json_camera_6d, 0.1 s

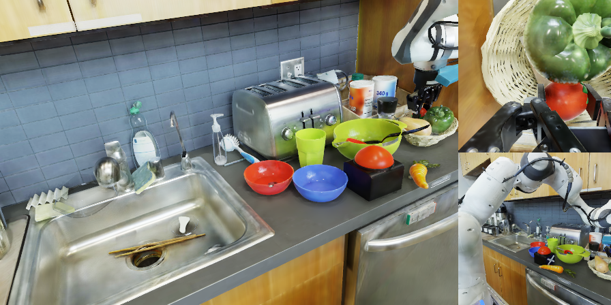R 654 -131 1052, 18 82 54, -88 38 -29, 44. Camera 481, -12 -89 -43
{"arm": {"position": [0.654, -0.131, 1.052], "rotation": [0.445, 0.421, -0.791, -0.878, 0.379, -0.292], "gripper": 0.044}}

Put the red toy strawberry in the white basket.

{"arm": {"position": [0.656, -0.129, 1.064], "rotation": [0.443, 0.431, -0.786, -0.881, 0.373, -0.292], "gripper": 0.004}}
